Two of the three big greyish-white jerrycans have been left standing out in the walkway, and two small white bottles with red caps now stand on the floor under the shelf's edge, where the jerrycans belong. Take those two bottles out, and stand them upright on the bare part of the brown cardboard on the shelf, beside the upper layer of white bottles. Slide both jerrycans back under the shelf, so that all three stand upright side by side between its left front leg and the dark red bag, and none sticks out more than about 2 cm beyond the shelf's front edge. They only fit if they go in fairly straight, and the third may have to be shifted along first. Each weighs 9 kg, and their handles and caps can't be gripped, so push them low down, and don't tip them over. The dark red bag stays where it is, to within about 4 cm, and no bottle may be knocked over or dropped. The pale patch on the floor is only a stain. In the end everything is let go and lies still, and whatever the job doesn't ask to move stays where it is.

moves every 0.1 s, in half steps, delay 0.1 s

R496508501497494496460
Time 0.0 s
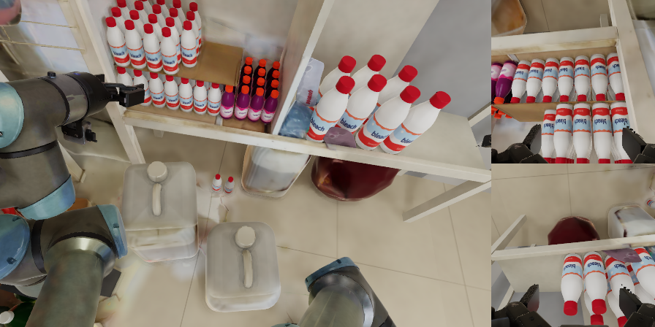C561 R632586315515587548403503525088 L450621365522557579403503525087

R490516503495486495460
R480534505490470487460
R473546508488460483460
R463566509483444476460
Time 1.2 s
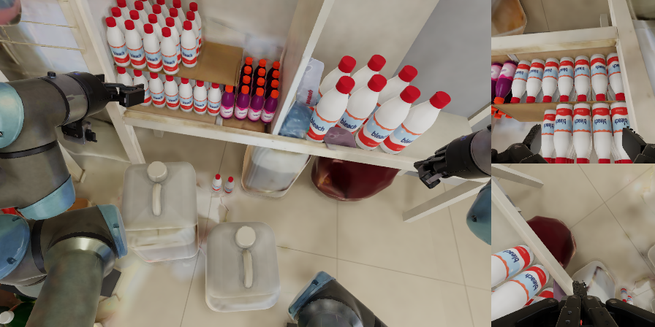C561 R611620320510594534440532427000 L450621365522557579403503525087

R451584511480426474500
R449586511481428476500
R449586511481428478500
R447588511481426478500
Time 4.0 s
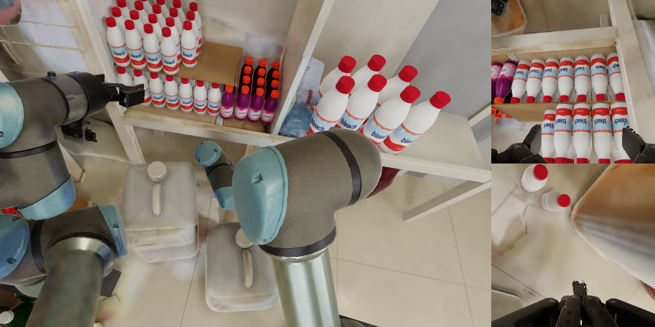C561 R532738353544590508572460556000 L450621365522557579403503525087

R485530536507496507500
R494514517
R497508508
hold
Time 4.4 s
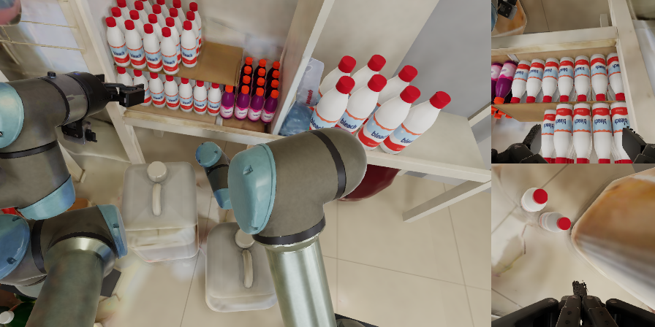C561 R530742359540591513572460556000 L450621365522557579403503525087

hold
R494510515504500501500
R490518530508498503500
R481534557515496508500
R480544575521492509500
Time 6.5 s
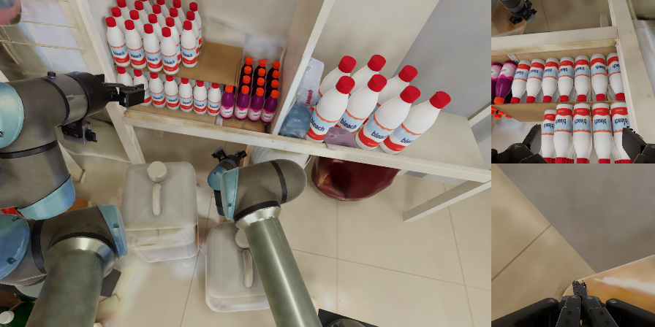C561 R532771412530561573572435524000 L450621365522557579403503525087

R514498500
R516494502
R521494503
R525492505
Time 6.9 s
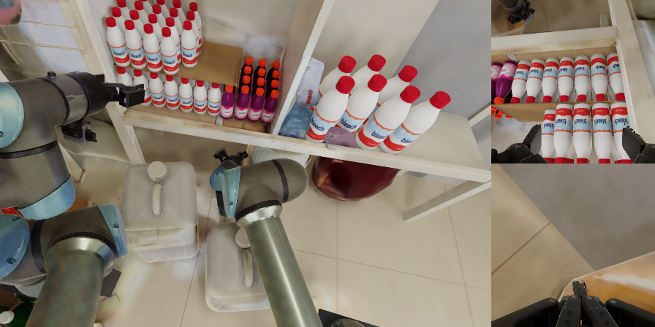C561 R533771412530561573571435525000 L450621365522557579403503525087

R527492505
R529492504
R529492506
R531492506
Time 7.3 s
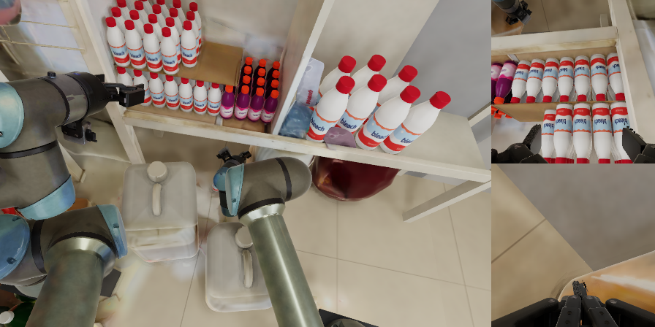C561 R537771412530561573571435525000 L450621365522557579403503525087

R531492506
R531494504
R529494504
R531494504
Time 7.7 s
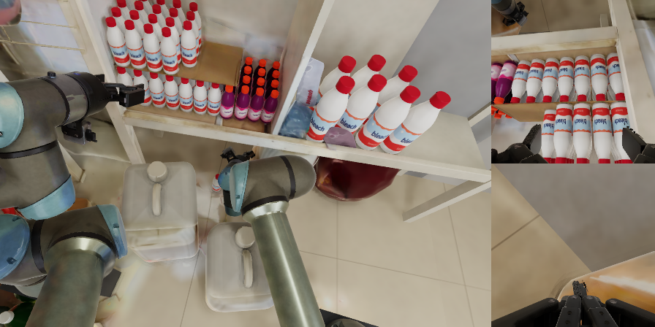C561 R541770412530561573571435525000 L450621365522557579403503525087

R531492506
R531492506
R531492506
R531492504
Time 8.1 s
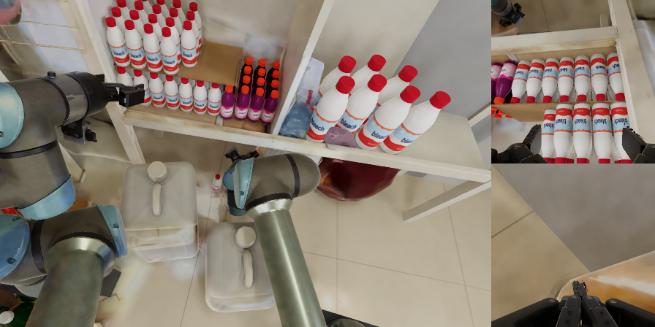C561 R545770413530561573571435525000 L450621365522557579403503525087

R533492504
R531494504
R531494506
R531494506
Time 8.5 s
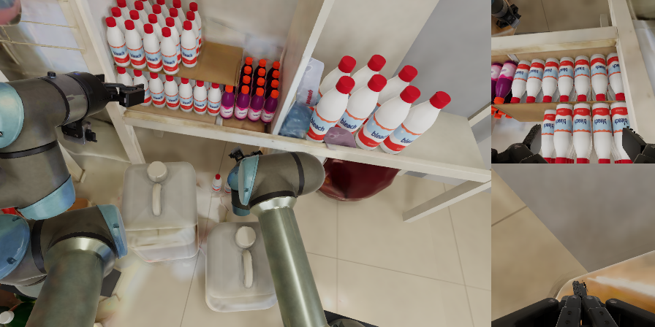C561 R549769413530561573571435525000 L450621365522557579403503525087

R531492504
R531492504
R525492505
R519494506
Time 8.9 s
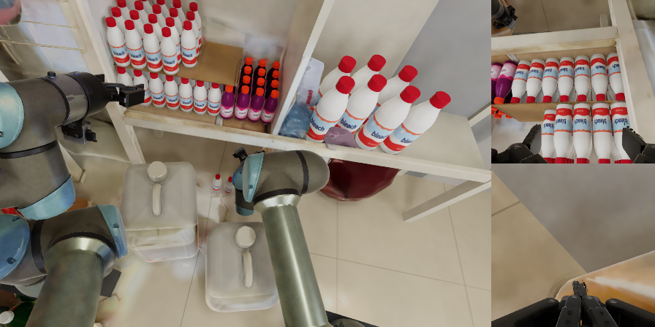C561 R553769413530561573571435525000 L450621365522557579403503525087

R513494504
R508496503
R508496503
R508496503
R508496503
R508496503
R506496503
R506496503
R492494501
R478490499
R453484494505498509500
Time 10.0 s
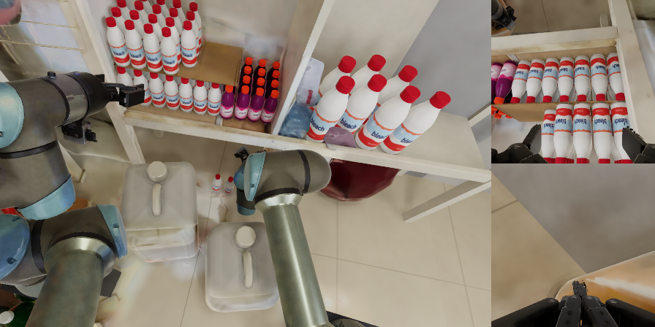C561 R553768413530561573572435525000 L450621365522557579403503525087

R434480491509496519500
R430480489518490542500
R434478493523488555500
R442470490531482568500
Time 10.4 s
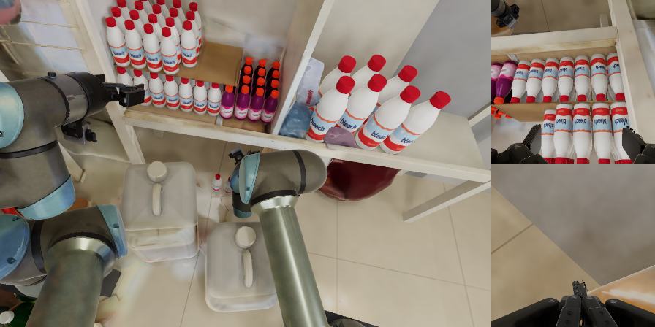C561 R541764412513558580583450523000 L450621365522557579403503525087

R445466481534480572500
R449460466534476576500
R450458456532476576500
R453464438527476579500
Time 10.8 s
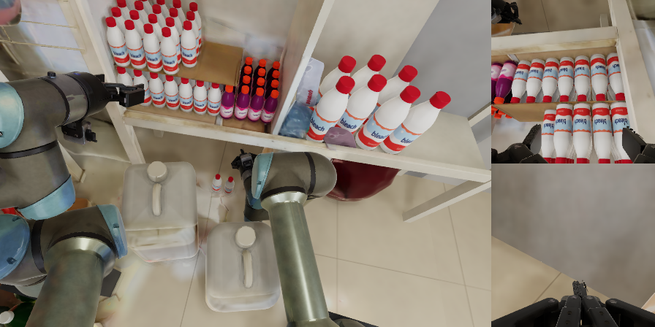C561 R531757407478537590595487529000 L450621365522557579403503525087

R456470427523476580500
R469478417509478582500
R477482414497478583500
R489484421479482582540
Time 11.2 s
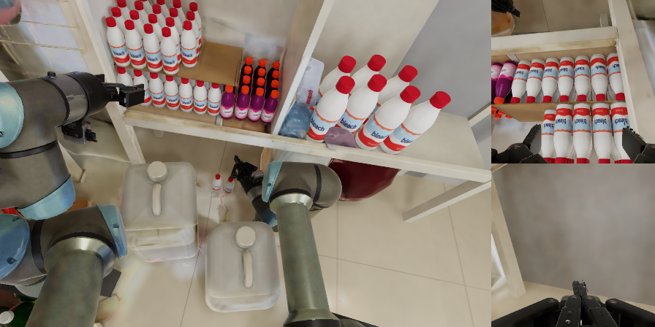C561 R525752395455513588588526541000 L450621365522557579403503525087

R494484426470486579540
R502486437457490574540
R505488443453490575540
R510490452447492572540
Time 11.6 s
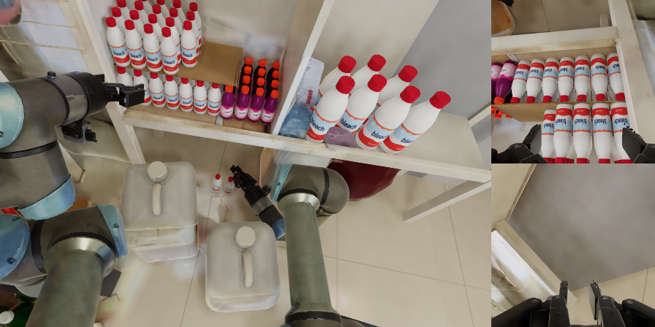C561 R525749380442505582554577534039 L450621365522557579403503525087

R511486458446494568531
R511490464442496562518
R512490470439498560506
R511494478435500557500
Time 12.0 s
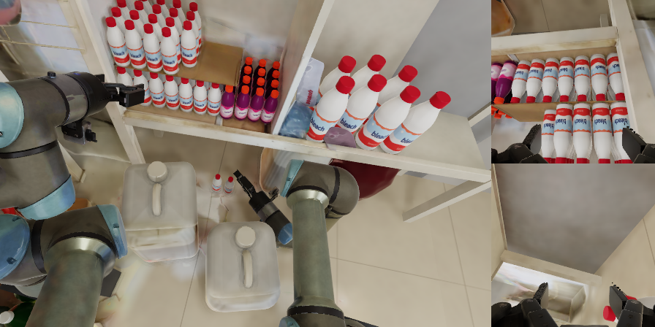C561 R527748373438509578516599502070 L450621365522557579403503525087

R508496485433500555500
R505496491430502552500
R503498496428504550500
R502498500425508544500
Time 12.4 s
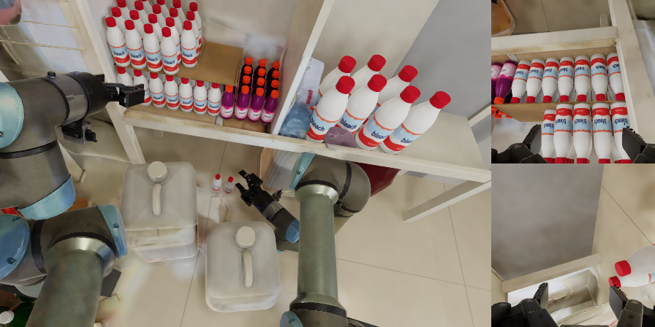C561 R528747371434521572482589459070 L450621365522557579403503525087

R501500504425510542500
R499500506424512538500
R497500508424514538500
R495500509426516534500
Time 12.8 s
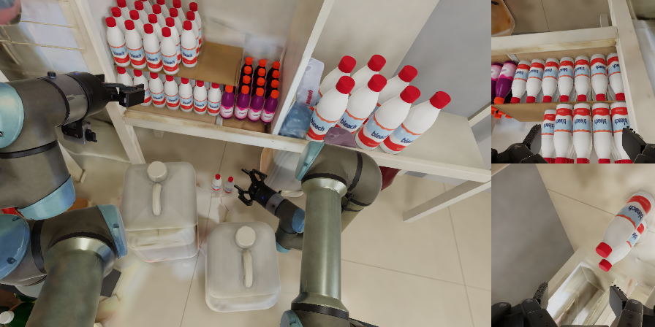C561 R528748372432534565461558428070 L450621365522557579403503525087

R493502509427520530500
R495504509436518523500
R495502509448516517500
R497500506465510511500
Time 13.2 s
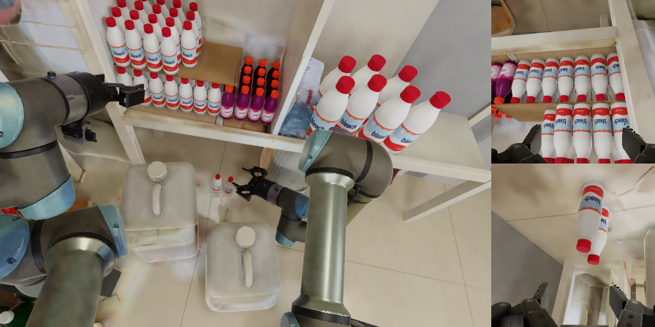C561 R527749373431548554446515417070 L450621365522557579403503525087

R497500504474508505500
R500500502488504502500
hold
hold
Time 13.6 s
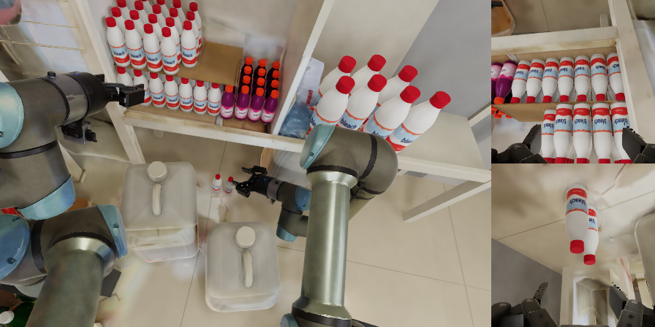C561 R527749374431553549442500419070 L450621365522557579403503525087

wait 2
R494516503
R491530507
R480562513
R474580516
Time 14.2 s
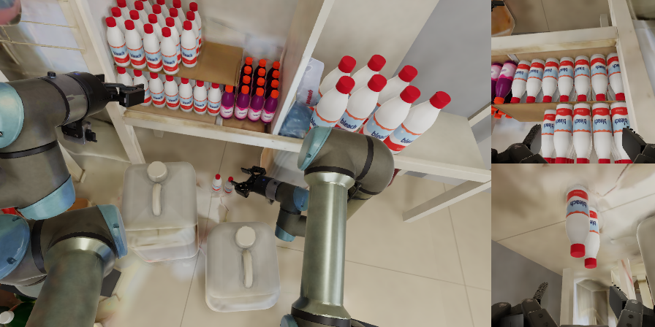C561 R525753375431553550442501419070 L450621365522557579403503525087

R474582516500500500490
R480568513500500500490
R485548508500500500481
R487536506500500500490
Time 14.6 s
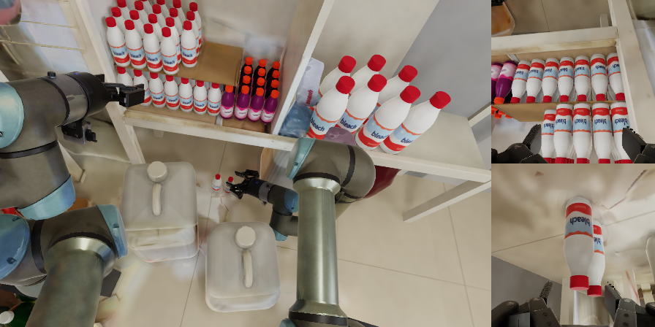C561 R521766378431553550442501419060 L450621365522557579403503525087

R494518501498500500460
R498508500498500500460
R500502498498500500460
R500500502500500500466
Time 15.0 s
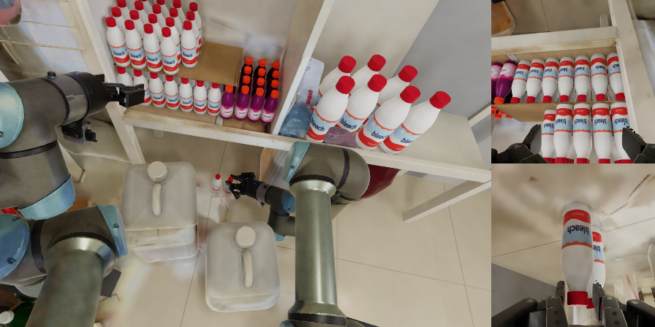C561 R520769378431553549442500419028 L450621365522557579403503525087

R500498502502500500477
R500498502502500500478
R500500500500500500478
hold
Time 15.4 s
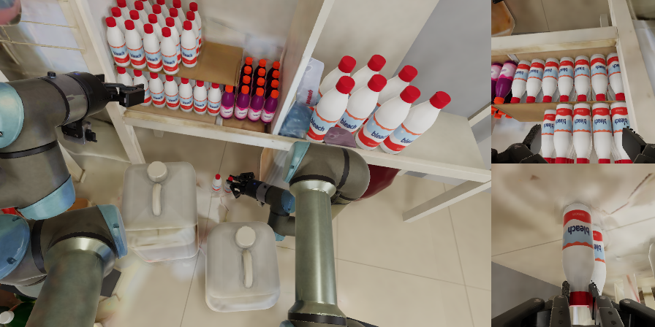C561 R521768378431553550442501419022 L450621365522557579403503525087

hold
hold
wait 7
R502484500
R504468497
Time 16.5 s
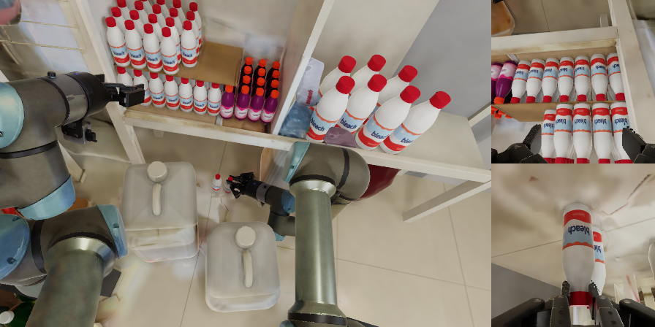C561 R520768378431553549442500419022 L450621365522557579403503525087

R512432486502496502490
R521408477503492504490
R529376460503490506490
R532362453501492506490
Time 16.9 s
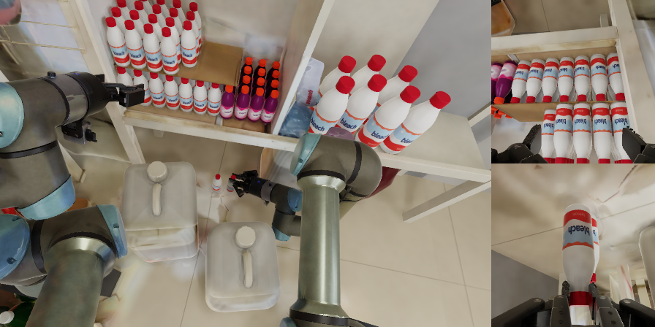C561 R524753374429552547445500417022 L450621365522557579403503525087

R529352446
R525350446
R515350446500502500490
R511348448500504498490
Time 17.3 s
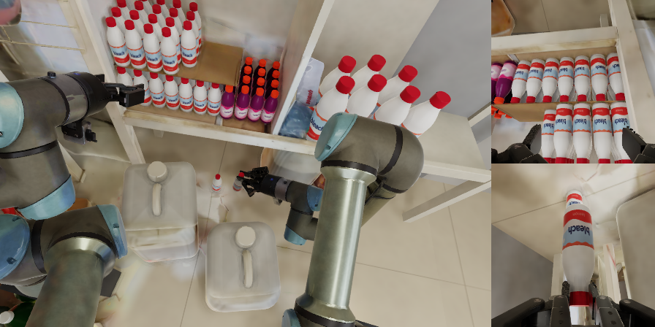C561 R529726364428551546446499416022 L450621365522557579403503525087

R500346454497508496490
R497346460497510496490
R484346468499510496490
R478346473500510498490
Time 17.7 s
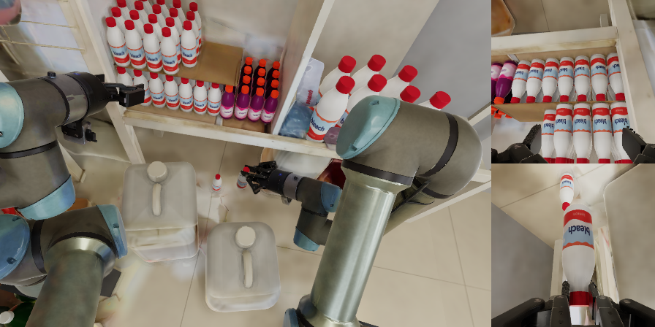C561 R528698356431553550441500419022 L450621365522557579403503525087

R472344486500512498490
R469344492500514500490
R467346506500514500490
R467346512500514502490
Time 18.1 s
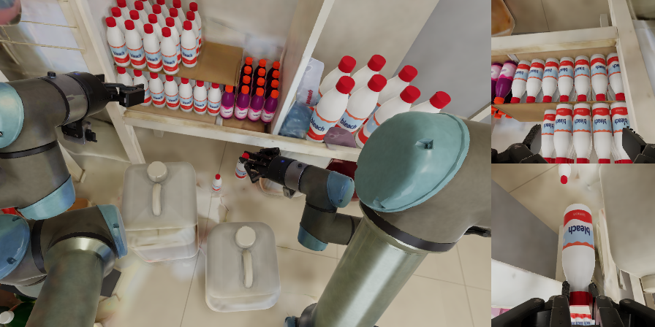C561 R523670354436553555435500424022 L450621365522557579403503525087

R469346526500516502490
R468348534500516502490
R468352551500516500490
R469356559500516498490
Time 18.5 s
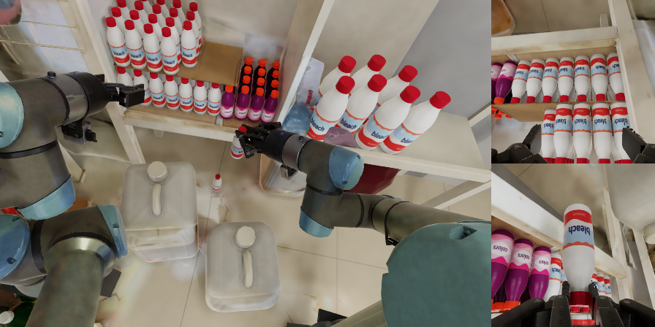C561 R517642360441553561428499431022 L450621365522557579403503525087

R471362572500518498490
R472366580500520500490
R471382601500520500490
R470392611500520500490
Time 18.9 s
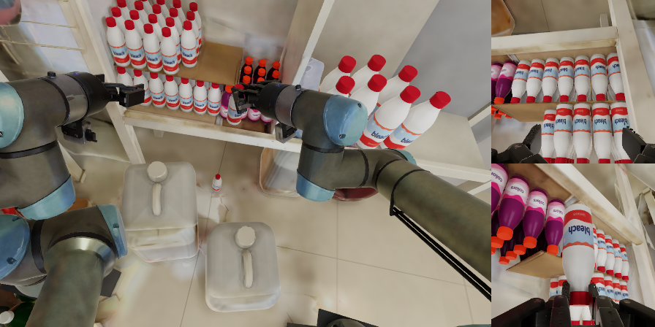C561 R512617375449553568420500440022 L450621365522557579403503525087

R473420631498520500490
R474438639498520502490
R479466648500520500490
R481480648500520500490
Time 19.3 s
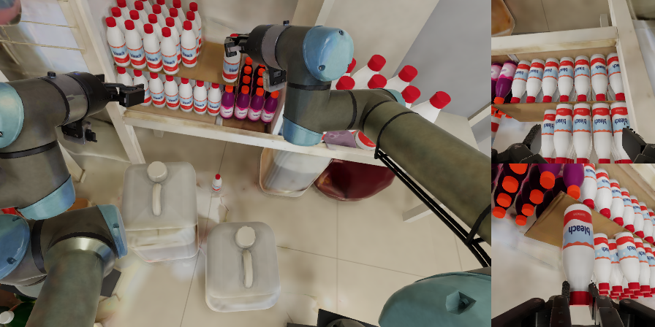C561 R507604400458553574413500451022 L450621365522557579403503525087

R490518624500516498490
R493544598500512500490
R497562551500506498490
R497556525
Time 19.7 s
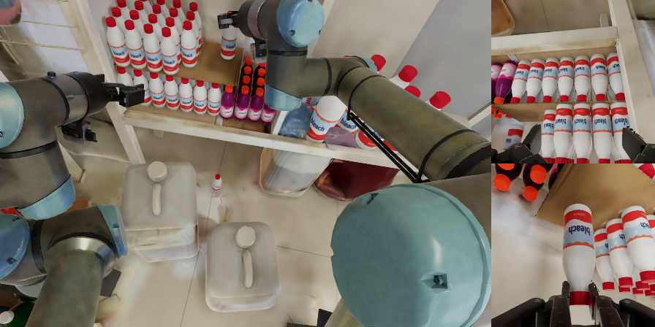C561 R506610419465553577409500459022 L450621365522557579403503525087

R499542504
R498534502
R500518500
R500510500
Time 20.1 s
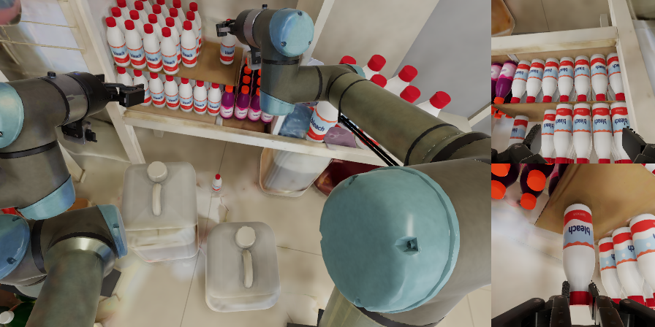C561 R506615420465553577409501459022 L450621365522557579403503525087

R500504500
hold
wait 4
R500502500500500500526
R500502500500500500526
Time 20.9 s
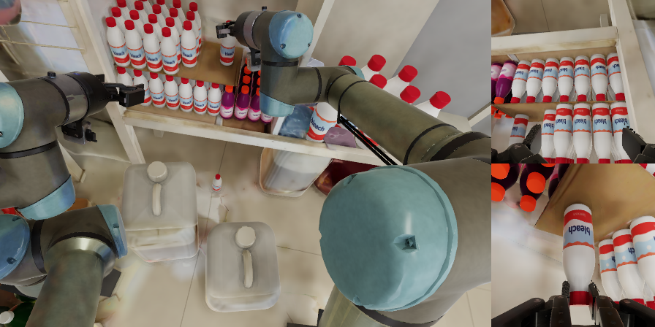C561 R506616420465553577409501459022 L450621365522557579403503525087

R500502500500500500526
R500502500500500500517
hold
hold
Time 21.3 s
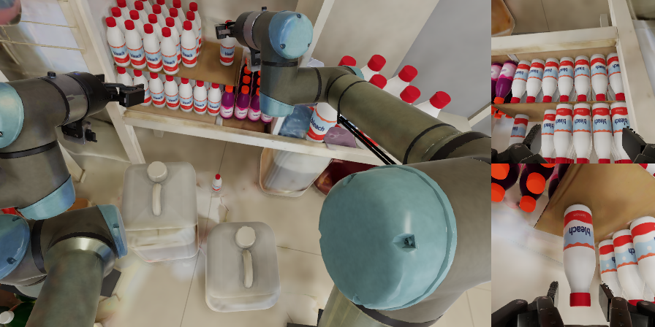C561 R506616420465553577409501459048 L450621365522557579403503525087

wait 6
R505490489
R508480481
R514462454500502502500
R518454437499502504500
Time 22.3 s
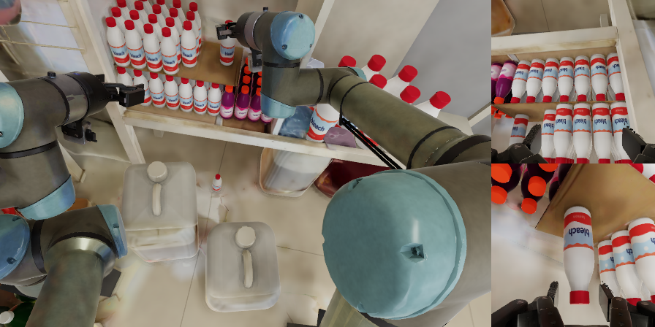C561 R507614417465553577409501459048 L450621365522557579403503525087

R510486412495504511500
R500522405492506515500
R488568393491506521500
R486584391489504522500
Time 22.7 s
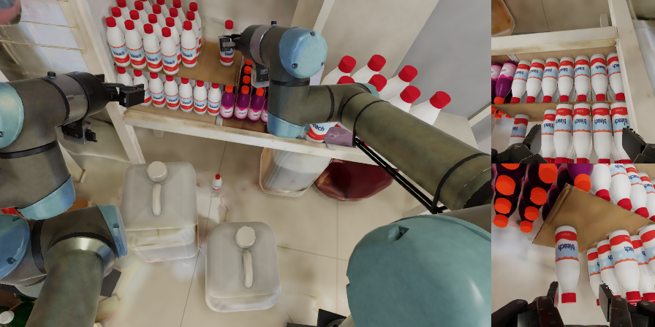C561 R508615402464554577408493462048 L450621365522557579403503525087

R493602388487500522522
R500600391487496520522
R514602393486490518521
R522600394486484516508
